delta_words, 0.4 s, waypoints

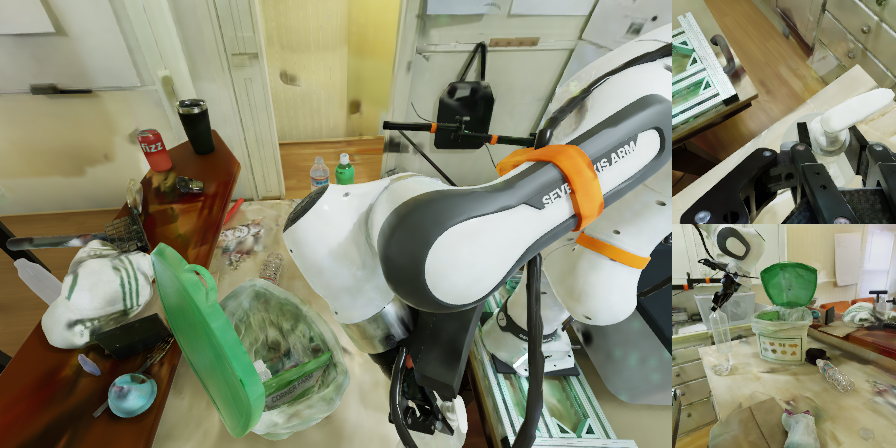R 150 472 128, 54 77 -35, -53 -1 -85, 31. Camera 727, 0 68 73, 100 0 0

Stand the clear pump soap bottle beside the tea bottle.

R left 3 up 16 away 159 tipaway 2 ccw 24 tipright 1 close 31
